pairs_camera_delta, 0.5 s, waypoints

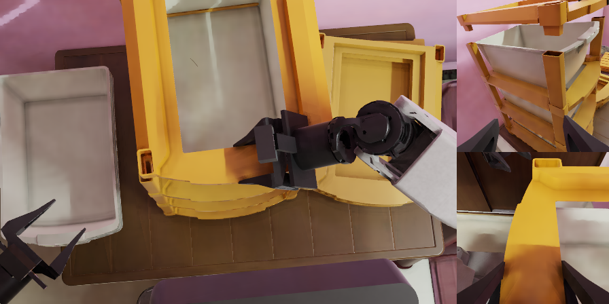R 23 15 971, -83 20 53, -12 -97 19, 49. L -241 100 1021, 67 -69 28, 71 70 4, 59. Camera 1482, 0 -19 -98

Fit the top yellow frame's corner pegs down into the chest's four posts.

R: position x=-10 y=+2 z=+13 rotation rx=+0.0 ry=-0.1 rz=-0.1 grip=-43 | L: position x=+0 y=+0 z=+0 rotation rx=+0.1 ry=-0.1 rz=+0.3 grip=+1
